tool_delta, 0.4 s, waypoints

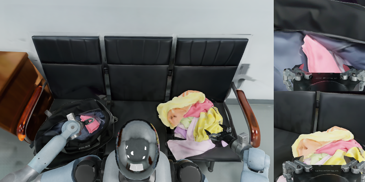R 459 952 391, -27 58 77, 94 0 33, 104. L -380 1120 495, 1 86 51, 90 -23 38, 104. Camera 1231, -1 82 57, 100 1 0

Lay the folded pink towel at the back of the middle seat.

L490488580501500500500
